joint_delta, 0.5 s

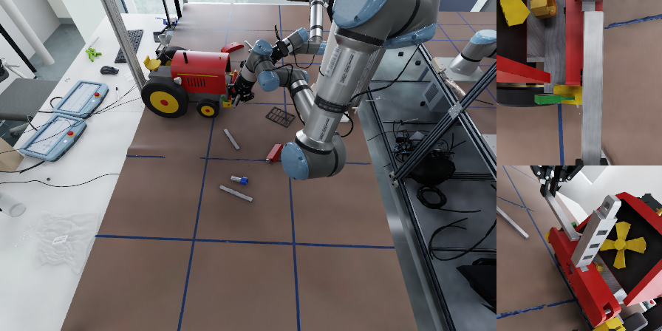R joints 4 -76 98 -15 39 -13, 377 -116 157, 81 47 -35, 56 -50 66, 30. L joints -30 -117 -112 -94 -89 24, 473 179 171, 40 -3 -92, -91 7 -40, 18. Camera 375 1114 1009, 2 -56 -83, -100 -3 0

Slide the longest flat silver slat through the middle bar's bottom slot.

R498505493504495493499 L505477511513506498482
